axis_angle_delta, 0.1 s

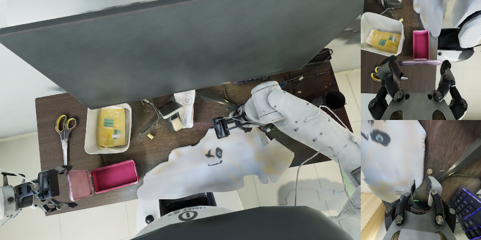R 331 -239 64, -1 14 -99, 100 9 0, 27. L 224 330 172, 3 -72 -70, -100 -5 0, 100. Camera 218 -3 902, 19 -4 -98, -20 -98 0

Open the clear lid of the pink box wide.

right gripper: 2.7
left position: 0.0 0.0 0.0; gripper: 9.0
